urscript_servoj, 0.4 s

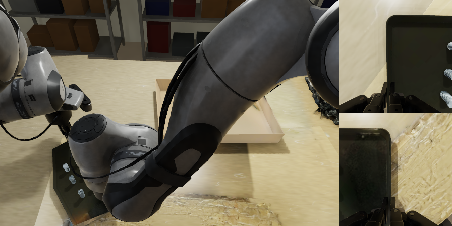R joints 17 37 37 -121 -42 147 136, 324 169 21, 2 1 -100, -80 -60 -2, 7. L joints -9 31 13 -121 -14 149 67, 570 347 21, -2 -1 -100, -80 -60 2, 7. Camera 14 34 706, 70 -4 -72, -6 -100 0
servoj([0.2891, 0.6424, 0.6468, -2.1144, -0.7286, 2.5590, 2.3776]) # right
rq_move(234) # right
servoj([-0.1497, 0.5393, 0.2226, -2.1035, -0.2384, 2.6013, 1.1693]) # left
rq_move(234) # left

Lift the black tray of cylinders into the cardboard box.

servoj([0.2580, 0.6028, 0.6729, -2.0924, -0.6819, 2.5392, 2.3305]) # right
rq_move(255) # right
servoj([-0.1887, 0.4635, 0.2393, -2.1682, -0.2042, 2.5227, 1.1222]) # left
rq_move(255) # left
